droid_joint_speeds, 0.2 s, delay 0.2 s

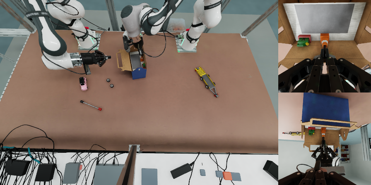R joints 2 2 11 -133 70 98 45, 375 -182 304, -37 86 -35, -92 -39 1, 0. L joints -68 15 7 -107 3 108 16, 271 46 213, -4 24 -97, -98 -18 0, 7. Camera 839 28 932, -32 0 -95, -2 100 1

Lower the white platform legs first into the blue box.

[0.00, 0.00, 0.00, 0.00, 0.00, 0.00, 0.00, 1.00, 0.00, 0.11, 0.00, -0.09, -0.01, 0.20, -0.01, 1.00]
